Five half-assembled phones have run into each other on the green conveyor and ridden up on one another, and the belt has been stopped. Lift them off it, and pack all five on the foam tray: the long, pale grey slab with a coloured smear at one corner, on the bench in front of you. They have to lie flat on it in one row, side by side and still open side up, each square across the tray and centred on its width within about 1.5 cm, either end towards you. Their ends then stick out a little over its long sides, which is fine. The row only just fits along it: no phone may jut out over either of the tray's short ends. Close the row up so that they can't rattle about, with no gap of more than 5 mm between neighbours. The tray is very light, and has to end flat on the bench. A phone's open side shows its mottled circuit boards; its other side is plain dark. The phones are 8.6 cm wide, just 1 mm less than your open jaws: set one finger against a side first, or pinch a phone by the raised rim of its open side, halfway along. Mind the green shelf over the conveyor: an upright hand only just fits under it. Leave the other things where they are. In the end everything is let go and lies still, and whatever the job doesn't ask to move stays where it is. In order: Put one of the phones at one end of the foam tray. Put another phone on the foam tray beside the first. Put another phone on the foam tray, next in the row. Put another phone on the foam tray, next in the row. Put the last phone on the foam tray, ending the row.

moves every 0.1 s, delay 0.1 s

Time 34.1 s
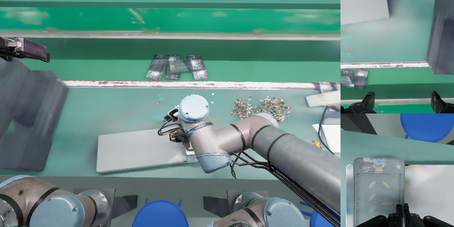C565 R519680302500600501401500489006 L415589333500588547400498504088

R501505500
R501505500
R501504500
R501505500
R501505500
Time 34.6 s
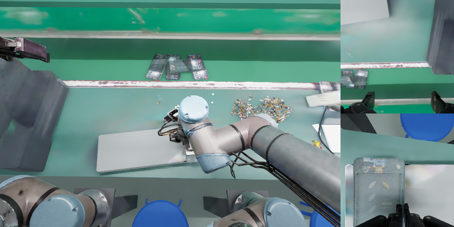C565 R519681303500600501401500489006 L415589333500588547400498504088

R500500500
R500500500
hold
hold
R500499500500500500514
R500499500500500500508
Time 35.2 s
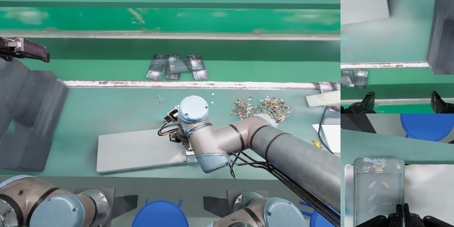C565 R519682303500600501401500489006 L415589333500588547400498504088

R500499500500500500508
R500499500500500500508
hold
hold
hold
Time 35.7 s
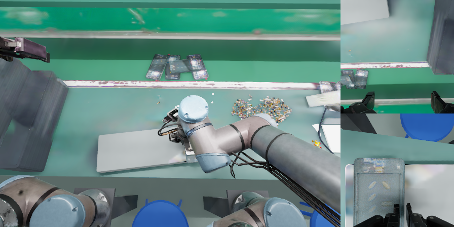C565 R519681303500600501401500489013 L415589333500588547400498504088

hold
R500490501
R500479502
R501479520500507500500
R502483538500514500500
R503491556500521500500
R503499568500526500500
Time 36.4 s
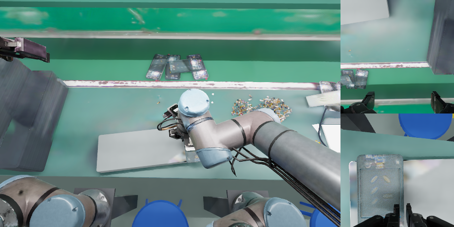C565 R519676308500600501400500495013 L415589333500588547400498504088

R503503574500529500500
R504506578500530500500
R504508579500531500500
R504508578500531500500
R504509578500532500500
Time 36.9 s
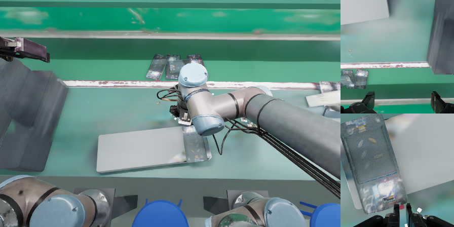C565 R519677331501600501403500526013 L415589333500588547400498504088

R504509577500532500500
R504509576500532500500
R504509576500532500500
R504509575500531500500
R504509575500531501500
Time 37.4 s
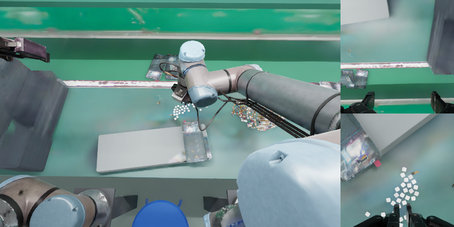C565 R520680354501600501417500556013 L415589333500588547400498504088

R504509575499531501500
R504509575499531501500
R504509576499532500500
R505509576499532500500
R505510577500532500500
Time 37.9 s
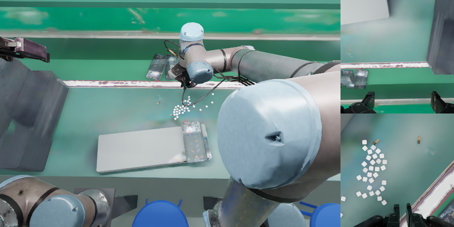C565 R521682377500600500440500580013 L415589333500588547400498504088

R505510578500532500500
R505510580500531500500
R505510581500531500500
R505513583499529500500
R505515584499527500500
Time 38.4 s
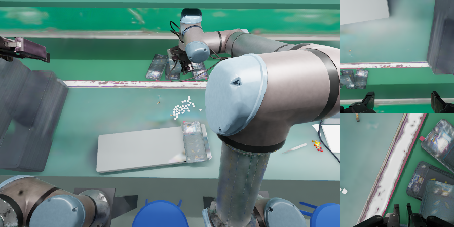C565 R522684401500600500469500595013 L415589333500588547400498504088

R504518579499520500500
R504520574500514500500
R504520563500508500500
R503520554500505500500
R503515537
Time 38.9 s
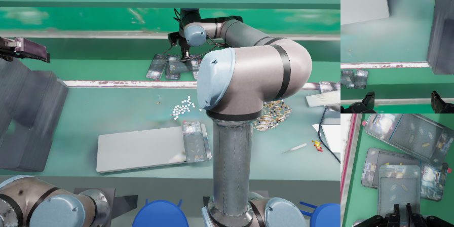C565 R522689423500600500485500599013 L415589333500588547400498504088

R503511524
R502507513
R502505506
R502503503
R502503501
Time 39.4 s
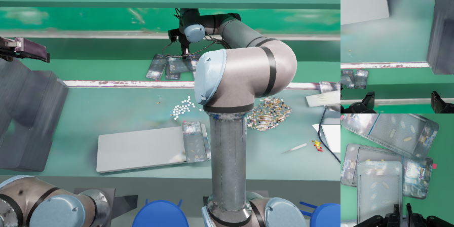C565 R523691429500600500486500599013 L415589333500588547400498504088

R502502500
R501502500
hold
hold
hold
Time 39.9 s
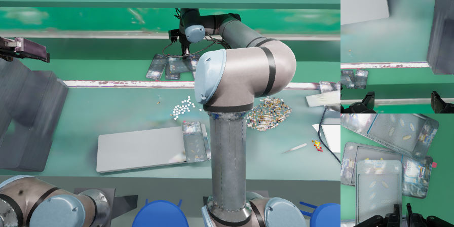C565 R523692429500600500487500599013 L415589333500588547400498504088

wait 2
R501503498
R502507497500498500500
R502509497
R502509497
R501509498
R501509498
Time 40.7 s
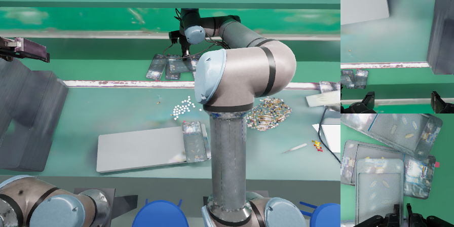C565 R524694428500600500485500599013 L415589333500588547400498504088

R500507499
R500505499
R500503499
R500502499
hold
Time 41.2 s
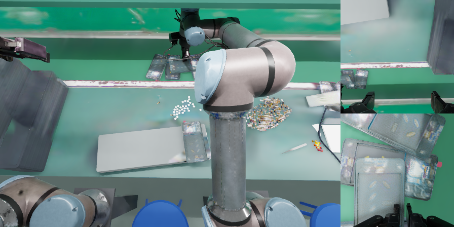C565 R524695428500600500485500599013 L415589333500588547400498504088

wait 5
R500501500
R500502500
R500502500
R500502500
R500502500500500500486
R500502500500500500486
R500502500500500500486
R500502500
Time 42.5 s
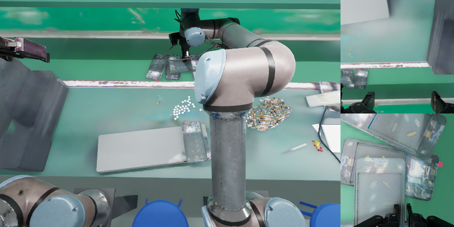C565 R524695428500600500485500599007 L415589333500588547400498504088

R500499498500500500493
R501497497500500500495
R501497497499500500495
R501498497499500500495
R500498498
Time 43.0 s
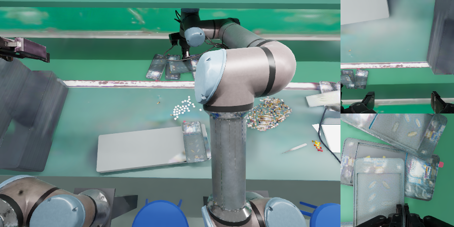C565 R524695428500600500485500599006 L415589333500588547400498504088

R500498499
R500498499
R500498500
R500498500
R500498500
R500498500
R500498500
R500498500
R500498500
R500498500
R500498500
R500487500
R500476500
R498463491501496500495
R496451483501493500495
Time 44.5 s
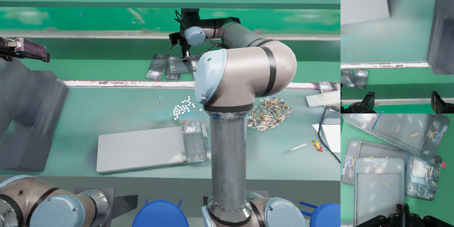C565 R524693427500600499485501599006 L415589333500588547400498504088

R491459465501485500495
R487470449501479500495
R484481437501474500495
R482488431501471500495
R481492427501469500495
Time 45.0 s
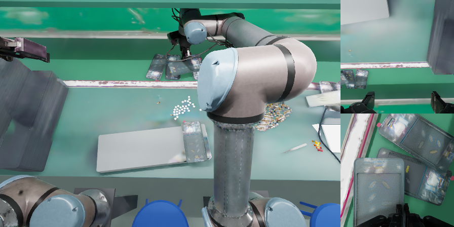C565 R521683414500600499466501594006 L415589333500588547400498504088

R481494425501469500495
R481493424501468500495
R481492424500468500495
R481490423500468500495
R481488423500468500495
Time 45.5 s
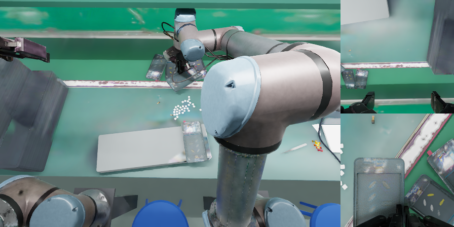C565 R515682391500600499437501578006 L415589333500588547400498504088

R481486423501468500495
R481484424501469501495
R482482424501469501495
R482481424501469501495
R481482422500468500495
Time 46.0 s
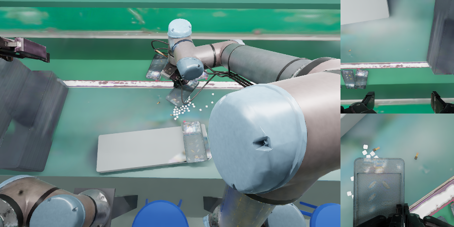C565 R510678368500600499416500554006 L415589333500588547400498504088

R480482420500468500495
R479485416500468500495
R479486412501468500495
R478490406501468500495
R477493402501469500495
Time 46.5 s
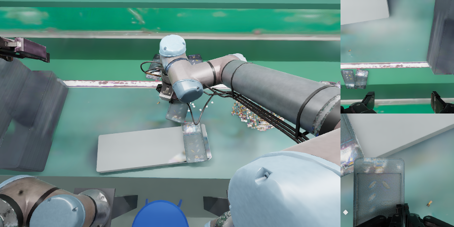C565 R503673342500600499403500523006 L415589333500588547400498504088

R476498400501470500495
R476501400501472500495
R479506409500477500495
R481511418500483500495
R485514433500489501495
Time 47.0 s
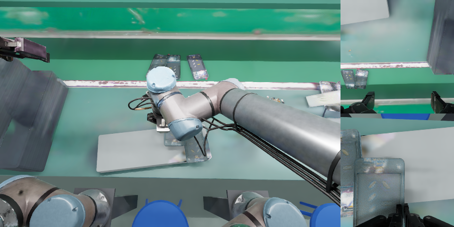C565 R496674313500600499400500494006 L415589333500588547400498504088

R487515445500494501495
R491512463501497501495
R494507477
R496504487
R498501494
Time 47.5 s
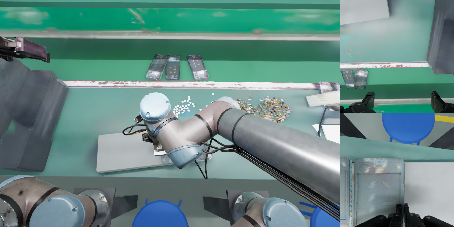C565 R493678300500600500401500489006 L415589333500588547400498504088

R499500497
hold
hold
hold
hold
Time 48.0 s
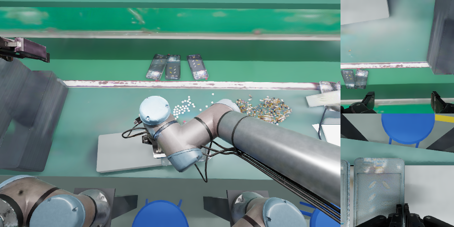C565 R493678299499600500401499489006 L415589333500588547400498504088

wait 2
R504502501499499499495
R508505502
R512508502
R514510503
R512511502
R508510502
R505509501499500499514
